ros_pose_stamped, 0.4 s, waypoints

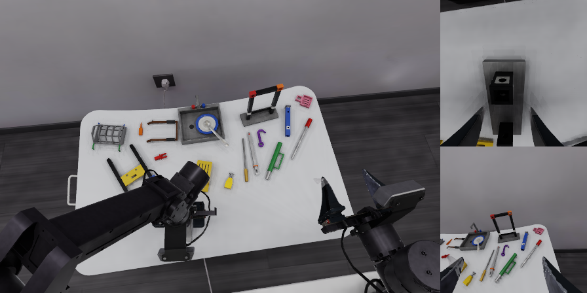R 241 -259 229, 97 13 -18, 10 -98 -19, 88. L 241 74 26, 0 1 -100, 11 99 0, 48. Camera 135 -7 743, 37 -5 -93, -13 -99 0
right_pose: {position: {x: 0.2406, y: -0.2585, z: 0.2292}, orientation: {x: -0.767, y: 0.021, z: -0.632, w: 0.105}}
right_gripper: {position: 0.0880}
left_pose: {position: {x: 0.2415, y: 0.0743, z: 0.0257}, orientation: {x: -0.057, y: -0.998, z: -0.002, w: 0.002}}
left_gripper: {position: 0.0484}

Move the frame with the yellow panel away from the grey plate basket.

right_pose: {position: {x: 0.2406, y: -0.2585, z: 0.2294}, orientation: {x: -0.767, y: 0.021, z: -0.632, w: 0.105}}
left_pose: {position: {x: 0.2433, y: 0.0747, z: 0.0564}, orientation: {x: -0.017, y: -1.000, z: 0.004, w: 0.002}}
